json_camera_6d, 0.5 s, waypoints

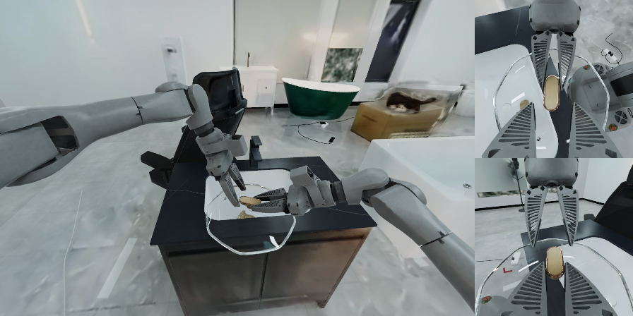R 64 153 648, -85 24 47, 30 -51 80, 35. L 6 125 646, 40 83 39, -28 51 -81, 70. Base. Camera 592, 0 -84 -54
{"right": {"position": [0.064, 0.153, 0.648], "rotation": [-0.434, -0.825, -0.362, 0.304, -0.513, 0.803], "gripper": 0.035}, "left": {"position": [0.006, 0.125, 0.646], "rotation": [0.876, -0.214, -0.432, -0.275, 0.513, -0.813], "gripper": 0.070}, "base": [0.000, 0.000, 0.000]}

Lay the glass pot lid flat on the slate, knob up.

{"right": {"position": [0.064, 0.152, 0.648], "rotation": [-0.432, -0.826, -0.363, 0.303, -0.512, 0.804], "gripper": 0.000}, "left": {"position": [0.020, 0.153, 0.659], "rotation": [0.867, -0.205, -0.454, -0.302, 0.510, -0.806], "gripper": 0.070}, "base": [0.000, 0.000, 0.000]}
